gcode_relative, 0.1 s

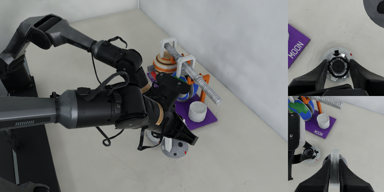R 348 -268 212, 60 19 -78, 35 -94 4, 14. L 367 -161 75, 21 -40 -89, -86 -51 2, 39. Camera 126 -558 669, 31 64 -71, 89 -45 -1

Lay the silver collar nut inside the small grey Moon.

T1 G91 G1 X0.0 Y0.0 Z0.0 A0.0 B0.0 C0.0 S0.0
T2 G91 G1 X-0.1 Y0.1 Z-1.2 A0.0 B0.0 C0.0 S0.0
